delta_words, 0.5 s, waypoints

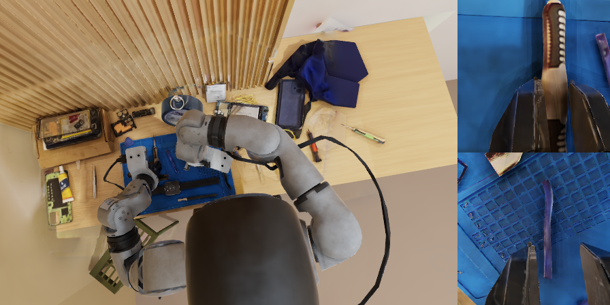R -79 654 88, 0 100 0, -30 0 -95, 23. L -214 680 78, -1 82 57, 98 -12 18, 13. Camera 704, 0 99 16, 100 0 0

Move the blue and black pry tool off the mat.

R away 3 tipaway 0 close 1 L right 3 down 5 away 4 tipaway 1 open 15
